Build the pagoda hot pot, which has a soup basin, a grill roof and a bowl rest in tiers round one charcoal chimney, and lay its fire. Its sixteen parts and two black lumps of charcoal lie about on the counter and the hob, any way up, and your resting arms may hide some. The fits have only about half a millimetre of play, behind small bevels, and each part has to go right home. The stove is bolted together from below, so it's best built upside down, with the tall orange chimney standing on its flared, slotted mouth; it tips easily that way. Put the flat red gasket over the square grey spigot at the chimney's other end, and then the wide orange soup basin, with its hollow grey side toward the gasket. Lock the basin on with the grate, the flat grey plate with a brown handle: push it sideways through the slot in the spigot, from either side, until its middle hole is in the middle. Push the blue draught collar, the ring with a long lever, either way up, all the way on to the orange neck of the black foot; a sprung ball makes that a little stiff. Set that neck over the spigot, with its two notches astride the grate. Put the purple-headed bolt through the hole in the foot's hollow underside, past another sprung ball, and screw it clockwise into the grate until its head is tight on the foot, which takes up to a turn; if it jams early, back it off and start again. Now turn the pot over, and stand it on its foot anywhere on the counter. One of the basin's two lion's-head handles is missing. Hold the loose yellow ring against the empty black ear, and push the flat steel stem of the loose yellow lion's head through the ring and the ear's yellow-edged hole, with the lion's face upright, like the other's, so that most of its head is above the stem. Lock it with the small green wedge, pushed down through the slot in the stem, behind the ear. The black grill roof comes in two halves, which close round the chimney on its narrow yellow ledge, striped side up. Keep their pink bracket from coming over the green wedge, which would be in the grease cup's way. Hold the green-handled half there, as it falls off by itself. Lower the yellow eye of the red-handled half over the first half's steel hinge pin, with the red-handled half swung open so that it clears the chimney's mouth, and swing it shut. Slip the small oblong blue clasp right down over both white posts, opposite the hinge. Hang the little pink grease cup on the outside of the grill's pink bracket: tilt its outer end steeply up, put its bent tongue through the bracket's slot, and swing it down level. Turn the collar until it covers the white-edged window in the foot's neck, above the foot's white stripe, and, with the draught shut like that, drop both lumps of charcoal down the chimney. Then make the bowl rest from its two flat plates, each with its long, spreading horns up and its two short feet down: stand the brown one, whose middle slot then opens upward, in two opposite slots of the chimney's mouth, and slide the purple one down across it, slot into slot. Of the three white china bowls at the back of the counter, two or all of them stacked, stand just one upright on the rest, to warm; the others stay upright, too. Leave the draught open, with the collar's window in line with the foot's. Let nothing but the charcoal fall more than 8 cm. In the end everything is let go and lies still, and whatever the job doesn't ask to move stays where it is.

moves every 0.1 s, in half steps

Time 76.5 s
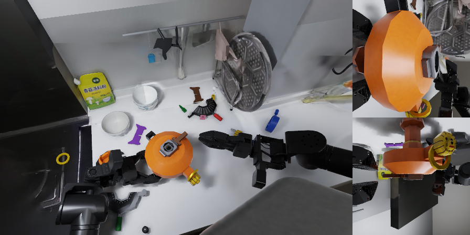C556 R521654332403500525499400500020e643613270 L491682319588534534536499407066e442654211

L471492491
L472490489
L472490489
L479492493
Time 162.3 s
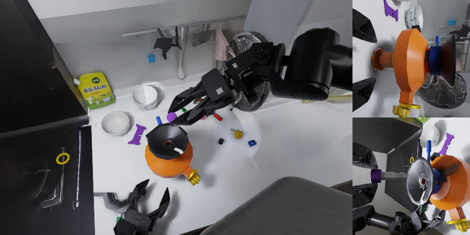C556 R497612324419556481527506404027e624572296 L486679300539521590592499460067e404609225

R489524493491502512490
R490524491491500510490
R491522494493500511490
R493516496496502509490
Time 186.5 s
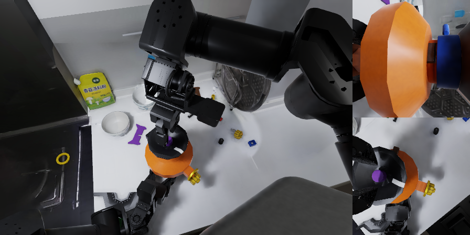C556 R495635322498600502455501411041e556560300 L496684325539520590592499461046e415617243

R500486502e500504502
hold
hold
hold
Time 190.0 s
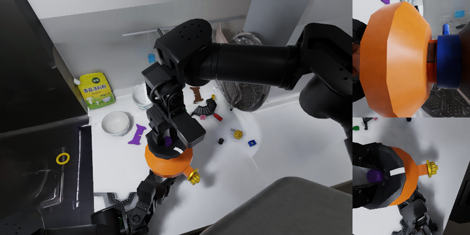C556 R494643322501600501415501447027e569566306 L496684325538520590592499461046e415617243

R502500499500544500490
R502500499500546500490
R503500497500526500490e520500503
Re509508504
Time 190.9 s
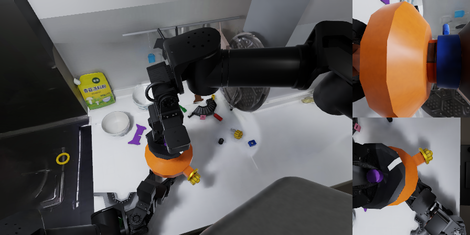C556 R494643322501600501403501477027e575564306 L496684325539520590592499461046e415617243

R500500498500534500490
R500500498500534500490
R500500498500518500490
Re503508503
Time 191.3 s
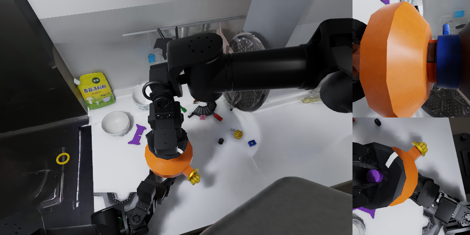C556 R494643322501600501400501494027e576562306 L496684325539520590592499461046e415617243

Re503510503
hold
hold
hold
R500498500500518500490
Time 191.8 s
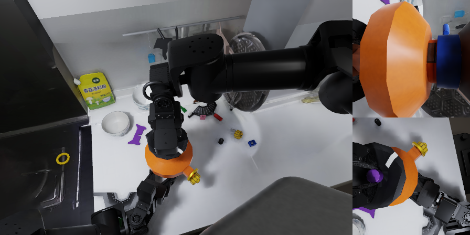C556 R494643322501600501400501497027e577563306 L496684325539520590592499461046e415617243

R500498500500536500490
R500500498500540500490
R500500498500540500490
R500500498500540500490
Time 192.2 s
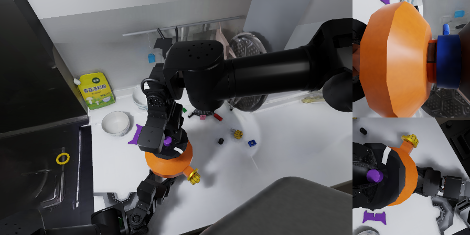C556 R495643322501600500404501527027e577561305 L496684325539520590592499461046e415617243

R500500498500540500490
R500498498500540500490e494506501
R500498500500540500490e491508502
R499498498500542500490
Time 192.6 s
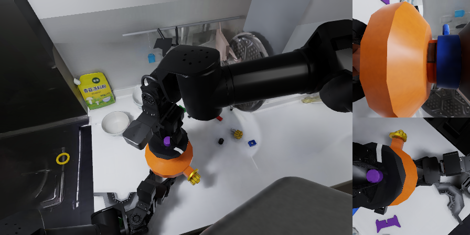C556 R495643322501600500417501555027e575561305 L496684325539520590592499461046e415617243

R498498500500542500490
R500498500500522500490
hold
hold
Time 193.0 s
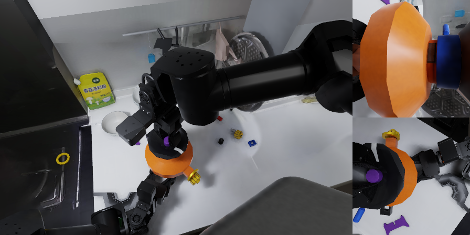C556 R495643322501600500425501566027e573561305 L496684325539520590592499461046e415617243

hold
R500498500500518500490
R500498500500534500490
R500500500500534500490
R500500502500532500490
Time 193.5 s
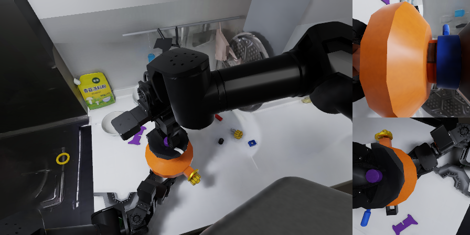C556 R495643321500600500440500580028e571561305 L496684325539520590592499460046e415617243

R500500502500520500490
R500500502500506500490
hold
hold
R500500502500500500516
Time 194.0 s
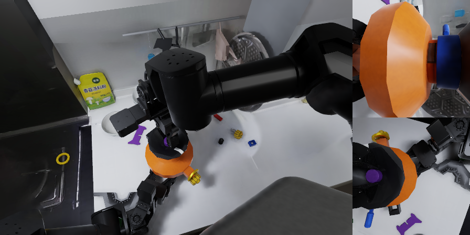C556 R494643321500600500445500583027e570562305 L496684325539520590592499460046e415617243

R500500502500500500516
R500500502500500500514
R500500500500500500506
hold
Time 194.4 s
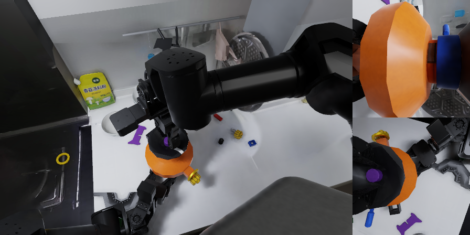C556 R494643322500600500445500584041e570562304 L496684325539520590592499461046e415617243

hold
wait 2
R500488500
R500476500
R500468502
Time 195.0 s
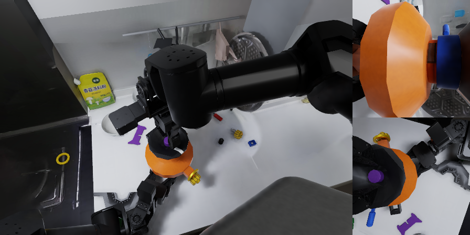C556 R495640321501600500445501584041e570561304 L496684325539520590592499461046e415617243

R500466502
R500468502
R499468504
R500468502
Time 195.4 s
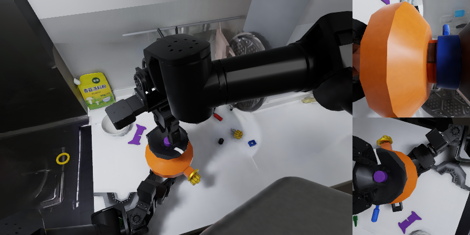C556 R495634321501600500445501583041e570557303 L496684325539520590592499461046e415617243

R500470502
R501470502501500504500
R503468503502500509500
R506468501504500511500
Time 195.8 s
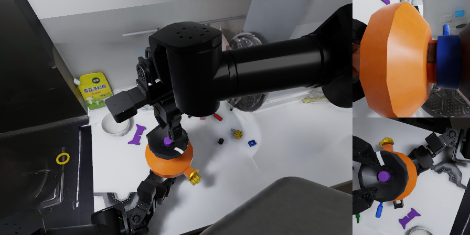C556 R495628321497600500445498583041e573555303 L496684325539520590592499461046e415617243

R504468501504500511500e532502505
R506468501502500511500e530504505
R504480499501500506500
R515490499502500509540 L500490500
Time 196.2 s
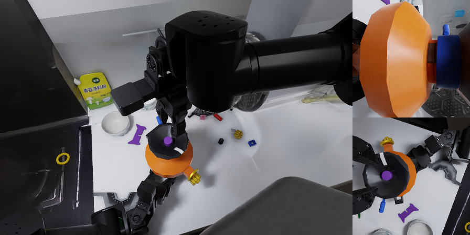C556 R496623321490600502445493583046e580555303 L496684325539520590592499461046e415616243

R523496499503498515540 L500480500500502502490
R529496501504500519540 L502470500501502502490
R529498499504500517524 L505462503
R521498497502498511512 L509462506504504499490
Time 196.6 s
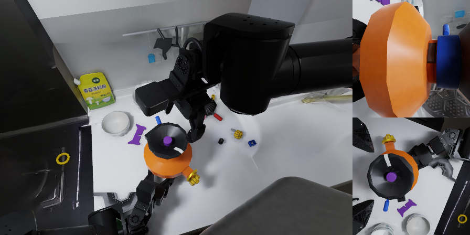C556 R501623322479598505446484582090e592559304 L495683324538523590592501461046e413613242

R521504499500498510504 L511466507508506502490
R523508499502500511500 L511470507509506504490
R529512499502500511500 L511470505509508506490
R527510498502500511500 L511468507511508507490
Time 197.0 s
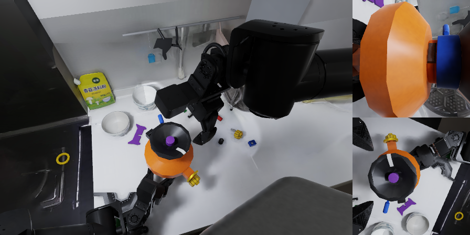C556 R506624322472596506446479582092e602563304 L495681324540523589590508458046e412611242

R529510501502500511500 L511468507511508507490
R527510498502498511500 L511470507509508506490
R525510498502500511500 L509470506509506504490
R525512498502500511500 L511470507509506504490
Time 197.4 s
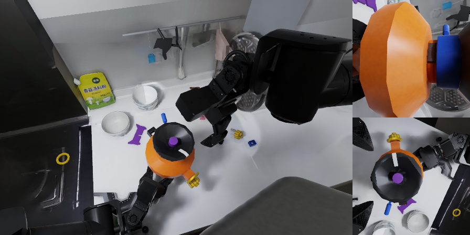C556 R511626321464593507448474581092e612568301 L495679324542522588588515455046e411609242

R525512498502500509500 L511472505509508504490
R529514501502500509500 L511470507509508504490
R527512500502500509500 L511470507509508504490
R529514501502500509500 L511470505509506504490
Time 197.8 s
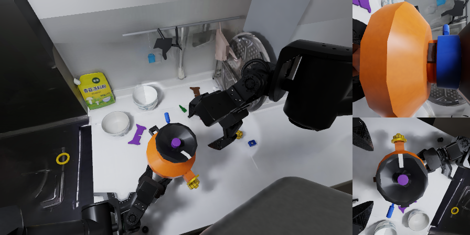C556 R517629321459591508449470581092e622572297 L495677324544521588585521452046e410607242

R525512500502500509500 L511470505509506504490
R527514500502500509500 L511470505509508504490
R522512501502500509500 L511472505507506504490
R525514500500502508500 L511472505507506504490
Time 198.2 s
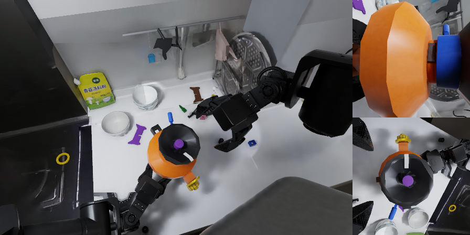C556 R521631321453588509451465580092e631576292 L495676324545520587582527450046e410605242

R527514500502500509500 L511470505509508504490
R529516501503500507500 L511470505509508504490
R529516501501500506500 L511470505509506504490
R527516500500500508500 L511470505509506504490
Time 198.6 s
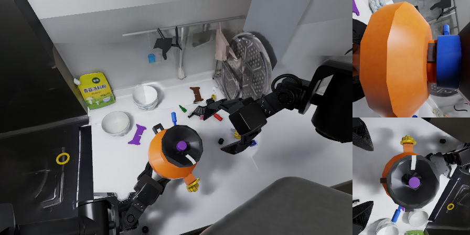C556 R526633321448585510452462579092e638579285 L495674324548519586579533449046e409603242

R529516501502502509500 L511470505509506504490
R527518498502502509500 L509470504509506504490
R525516500501500506500 L511472505509506504490
R525516500501500506500 L511472505509506504490
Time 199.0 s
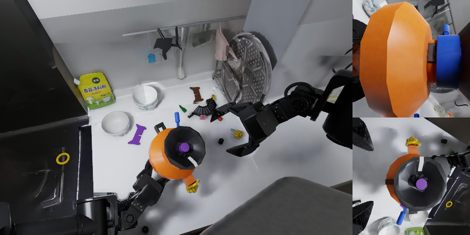C556 R531636321443581511455457578092e645582277 L495672324549519585575540448046e408601242

R527516500502502509500 L512470503509508504490
R529518501502502509500 L511470505510508502490
R529518499500500508500 L509470504509506504490
R529516501500500510500 L509472504509506504490
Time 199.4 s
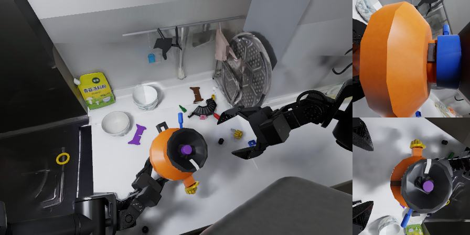C556 R536639321437577512457453577092e650584269 L496670324551518584571546447046e408600242

R530516503502502509500 L511470505509506504490
R528518503502502509500 L512472503509506504490
R522516501500502508500 L512472503507506504490
R526516502500502508500 L512470503509508504490
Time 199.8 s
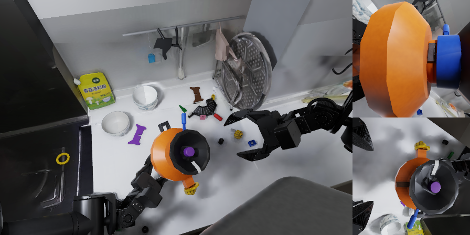C556 R541641321432572513460449577092e654585261 L496668324553517583567551447046e408598242

R526516502502502511500 L512468503511508505490
R530518503501502513500 L510468502511508507490
R531518501501502513500 L510470502511508507490
R532520503501502513500 L512468503513508505490
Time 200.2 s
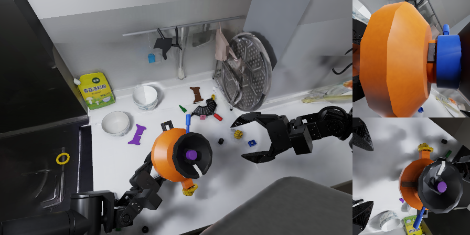C556 R546644321426565514465444575092e656585254 L496666324556515581561558447046e407596242

R526518502502502511500 L512470503511508505490
R528518503504502517500 L512464503516510510490
R527514500506500526500 L512454503521514515490
R528520503502502519500 L514458501518512512490
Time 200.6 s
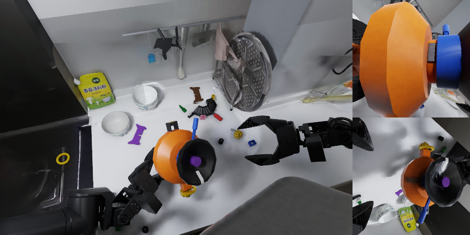C556 R550646321417553516473437573092e657586250 L497662324560513579551569449046e406593241

R516516504498502508500 L511458505520512513490
R505506503 L514456501523514516490
L512458501518512512490
L512458501520512513490
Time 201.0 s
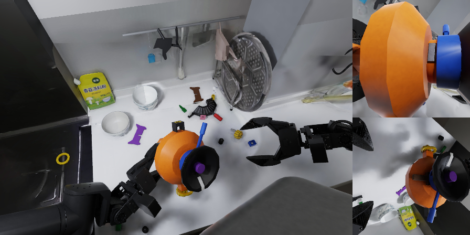C556 R552647321416552516475437573092e657586250 L498657323565511575539580455046e406589241

L512456501525514514490
L512462501518510510490
L510462502520510511490
L512456501525514514490
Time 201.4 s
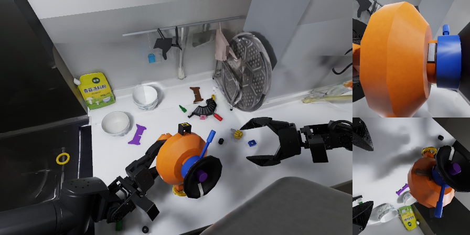C556 R551647321416552516475437573092e657586250 L500652323570508571526590464046e405586240

L510464500520510511490
L509464504522510511490
L513460499527514515490
L510464502520510509490
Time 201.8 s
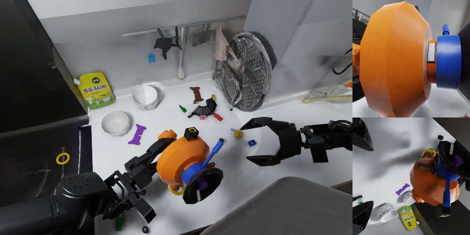C556 R551647321416552516475437573092e657586250 L501647322575505566514596477046e405583240

L509464504522508509490
L512460501530512513490
L512466501519510507490
L510468502521510507490
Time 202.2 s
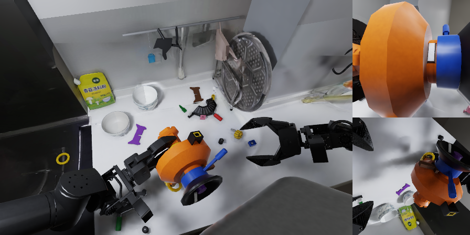C556 R551647321416552516475437573092e657586250 L502643322579502561504599491046e406581241

L513464499532512514490
L514462501536512515490
L514460501534514512490
L513464499536514513490
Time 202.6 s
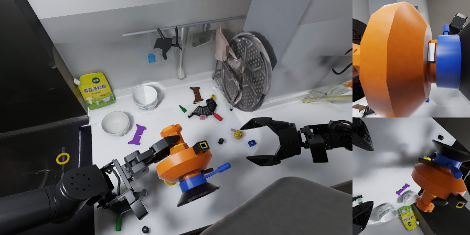C556 R551647321416552516475437573092e657586250 L504638321585498553493599514046e407579242

L510466500538512513490
L512470501537512511490
L512472501537512511490
L510476502537510509490
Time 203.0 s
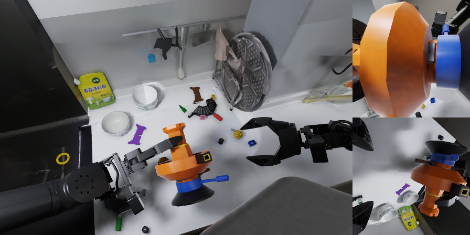C556 R551647321416552516475437573092e657586250 L505635321589494545486591540046e408578244

L510478500537510509490
L513482499537510509490
L512482501539510507490
L510486500539508507490
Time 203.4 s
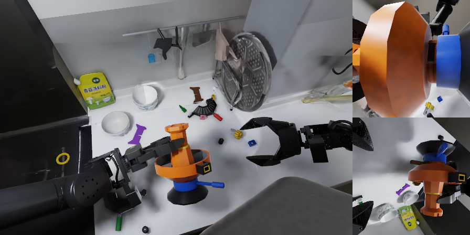C556 R551647321416552516475437573092e657586250 L507634320593490536483576563046e410580248

L510488502540508505490
L512490501540508505490
L512494501540508505490
L510494500540508503490
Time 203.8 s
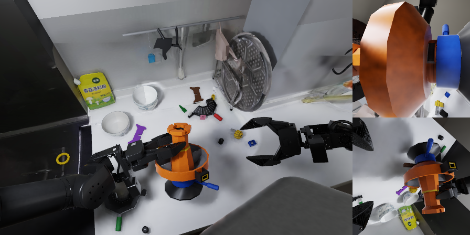C556 R551647321416552516475437573092e657586250 L508635319595487527484554583046e413585252

L509498504540506503490
L507498504536504502490
L507498504531504501490
L507496504527504500490
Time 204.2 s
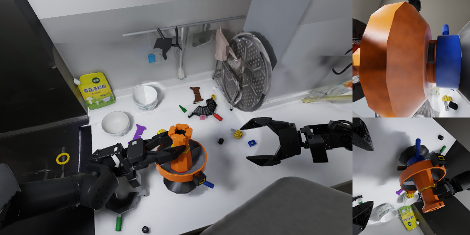C556 R551647321416552516475437573092e657586250 L508637319597484521486534593046e416591255

L507494504525502500490
L507494504521502499490
L505494503519502498490
L505492503519502498490
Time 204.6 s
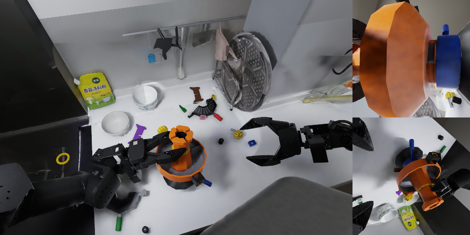C556 R551647321416552516475437573092e657586250 L508639319597483517487522597046e418595257

L507490506519500498490
L507488506513500497490
L505488505511500496490
L505490505515500497490
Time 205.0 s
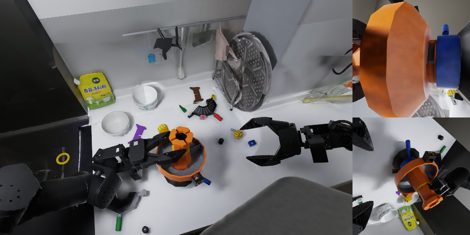C556 R551647321416552516475437573092e657586250 L508640319597482515488514598046e420598258

L505490505517500498490
L505490505517502498490
L505490505517502498490
L507492506517500498490
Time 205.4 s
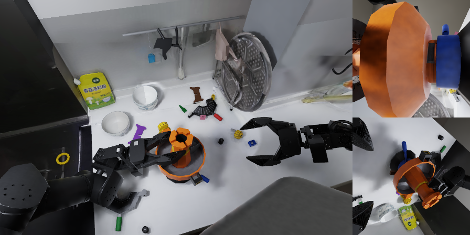C556 R551647321416552516475437573092e657586250 L508642319597481512489505599046e422601259

L507490506513500497490
L505486505507500497490
L504482507
L504480507
L503480507
